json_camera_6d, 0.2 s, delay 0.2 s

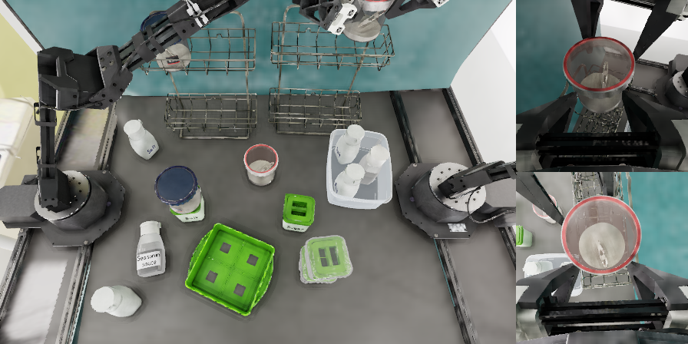R 245 -320 518, -57 29 77, 10 -90 42, 57. L 172 -310 516, 85 -9 52, 33 85 -40, 55. Camera 701, -1 -45 -89
{"right": {"position": [0.245, -0.320, 0.518], "rotation": [-0.816, -0.320, -0.482, 0.104, -0.900, 0.422], "gripper": 0.057}, "left": {"position": [0.172, -0.310, 0.516], "rotation": [0.406, -0.517, -0.754, 0.335, 0.852, -0.403], "gripper": 0.055}}

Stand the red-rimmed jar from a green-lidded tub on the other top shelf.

{"right": {"position": [0.241, -0.306, 0.541], "rotation": [-0.812, -0.326, -0.483, 0.085, -0.886, 0.456], "gripper": 0.053}, "left": {"position": [0.171, -0.302, 0.533], "rotation": [0.398, -0.524, -0.753, 0.334, 0.847, -0.413], "gripper": 0.053}}
